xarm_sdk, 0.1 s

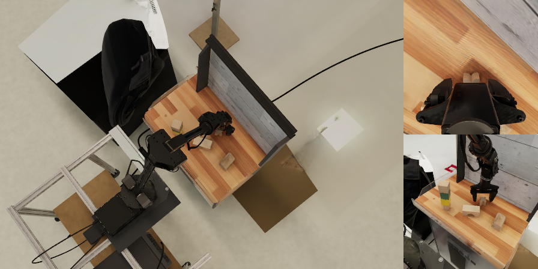R 329 4 33, 1 0 -100, 63 -77 1, 55. Camera 78 -206 1432, 14 17 -98, 77 -64 0
arm.set_servo_cartesian([328.7, 3.9, 32.9, 179.5, -0.5, 39.2])
arm.set_gripper_position(835)

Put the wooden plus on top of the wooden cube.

arm.set_servo_cartesian([327.6, 3.8, 27.2, 180.0, -0.1, 39.3])
arm.set_gripper_position(850)
